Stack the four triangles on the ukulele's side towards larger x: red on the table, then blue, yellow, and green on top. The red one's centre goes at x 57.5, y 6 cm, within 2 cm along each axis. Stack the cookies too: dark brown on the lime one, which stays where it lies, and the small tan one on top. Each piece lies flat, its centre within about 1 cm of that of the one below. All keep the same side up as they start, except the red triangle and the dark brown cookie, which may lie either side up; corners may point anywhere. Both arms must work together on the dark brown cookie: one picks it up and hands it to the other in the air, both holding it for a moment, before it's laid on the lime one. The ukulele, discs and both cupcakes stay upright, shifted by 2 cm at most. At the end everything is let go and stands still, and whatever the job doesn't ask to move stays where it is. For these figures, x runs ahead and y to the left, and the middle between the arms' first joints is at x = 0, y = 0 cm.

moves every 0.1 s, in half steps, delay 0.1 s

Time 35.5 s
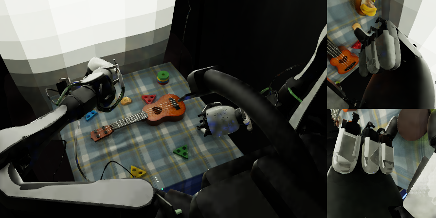C546 R547709438492594534597499525043 L457680433500600499494501600055

R498512499
R498512499
R501514498
R502512496
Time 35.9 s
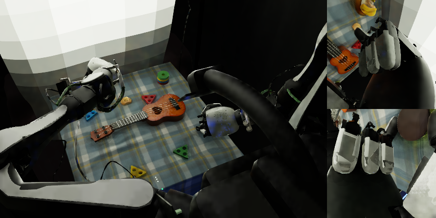C546 R546709439490593535597500526043 L457680433500600499494501600055

R502512496
R502512495
R502510495
R504510495
R504510495
R502510495
R502510495
R502510495
R502512495
R504512495
R502510495
R502510495
R503502499
R502494501
